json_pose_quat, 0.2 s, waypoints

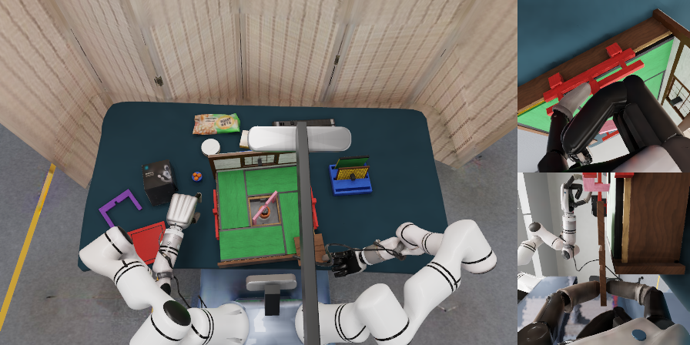R 192 -189 84, 2 100 0, 0 0 -100, 5, tips 14 97 110, 5 110 146, -8 77 94, -25 82 77, -43 75 77. L 365 228 141, 24 -56 -79, 90 -18 39, 32, tips 20 94 119, 44 121 142, 34 76 79, 51 74 70, 61 80 51. Camera 15 45 1238, 40 -2 -92, -3 -100 1
{"right": {"position": [0.192, -0.189, 0.084], "rotation": [0.706, -0.708, 0.005, -0.007], "gripper": 0.005, "thumb": [0.014, 0.097, 0.110], "index": [0.005, 0.110, 0.146], "middle": [-0.008, 0.077, 0.094], "ring": [-0.025, 0.082, 0.077], "little": [-0.043, 0.075, 0.077]}, "left": {"position": [0.365, 0.228, 0.141], "rotation": [0.313, 0.764, 0.559, -0.075], "gripper": 0.032, "thumb": [0.020, 0.094, 0.119], "index": [0.044, 0.121, 0.142], "middle": [0.034, 0.076, 0.079], "ring": [0.051, 0.074, 0.070], "little": [0.061, 0.080, 0.051]}}

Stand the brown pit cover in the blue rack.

{"right": {"position": [0.229, -0.232, 0.128], "rotation": [0.622, -0.768, -0.149, -0.010], "gripper": 0.000, "thumb": [0.014, 0.097, 0.111]}, "left": {"position": [0.365, 0.227, 0.140], "rotation": [0.314, 0.763, 0.559, -0.076], "gripper": 0.038, "thumb": [0.019, 0.094, 0.118], "index": [0.044, 0.120, 0.142]}}
